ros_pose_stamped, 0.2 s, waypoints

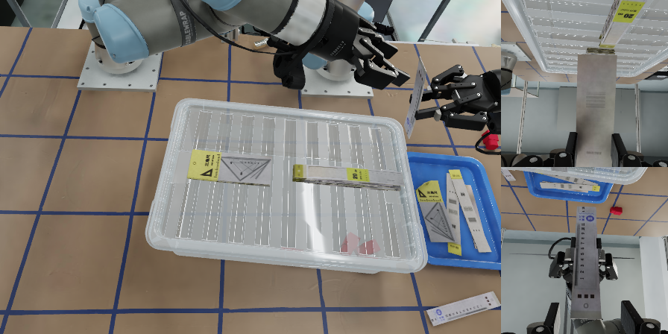R 480 267 476, 0 90 -43, -100 -3 -5, 59. L 481 357 381, 2 -94 -33, 100 2 0, 34. Camera 870 7 830, -49 6 -87, 2 100 6
right_pose: {position: {x: 0.4801, y: 0.2673, z: 0.4756}, orientation: {x: -0.616, y: 0.580, z: 0.367, w: 0.387}}
right_gripper: {position: 0.0594}
left_pose: {position: {x: 0.4810, y: 0.3569, z: 0.3811}, orientation: {x: 0.571, y: 0.583, z: -0.405, w: 0.412}}
left_gripper: {position: 0.0343}

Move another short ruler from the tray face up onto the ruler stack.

right_pose: {position: {x: 0.4790, y: 0.2739, z: 0.4745}, orientation: {x: -0.597, y: 0.596, z: 0.382, w: 0.377}}
right_gripper: {position: 0.0596}
left_pose: {position: {x: 0.4801, y: 0.3567, z: 0.3806}, orientation: {x: 0.571, y: 0.581, z: -0.406, w: 0.415}}
left_gripper: {position: 0.0232}
